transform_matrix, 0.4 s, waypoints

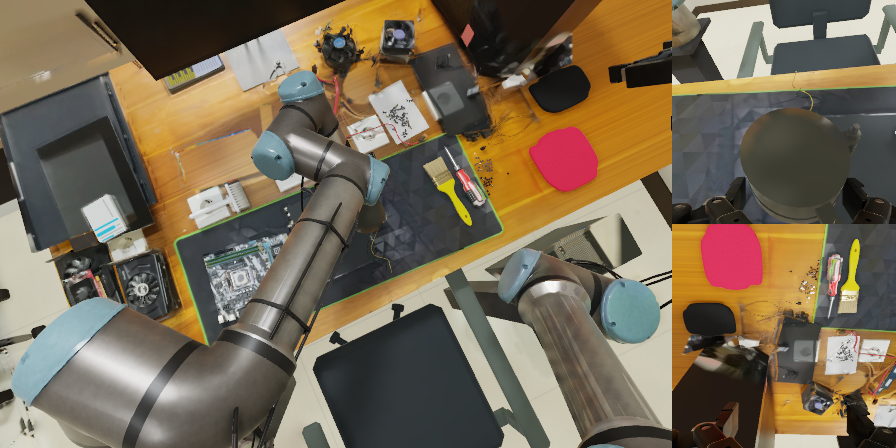R 375 -485 424, 46 0 -89, -1 100 0, 88. L 411 -81 85, -62 -14 -77, -5 99 -15, 81. Camera 269 46 895, 15 -7 -99, -42 -91 0
right matrix: -0.885 -0.005 0.465 0.375 -0.005 1.000 0.001 -0.485 -0.465 -0.001 -0.885 0.424; gripper: 0.088
left matrix: -0.784 -0.046 -0.620 0.411 0.056 0.988 -0.144 -0.081 0.619 -0.148 -0.772 0.085; gripper: 0.081

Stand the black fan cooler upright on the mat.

left matrix: -0.833 0.398 -0.385 0.403 0.517 0.807 -0.284 -0.082 0.197 -0.436 -0.878 0.122; gripper: 0.041
